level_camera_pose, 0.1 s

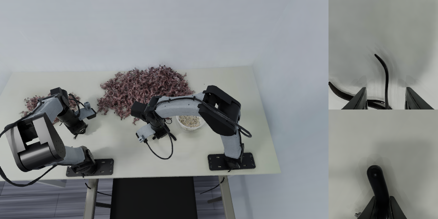R -34 823 322, 3 100 0, -54 2 84, 13. L -409 813 342, 0 100 1, 70 1 -72, 39. Camera 837, -1 88 48, 100 1 0
R492706331503600500446502584013 L398703336500600501570501428039

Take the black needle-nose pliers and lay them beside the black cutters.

R490693332484599501443490582000 L404691337516599503569490429040
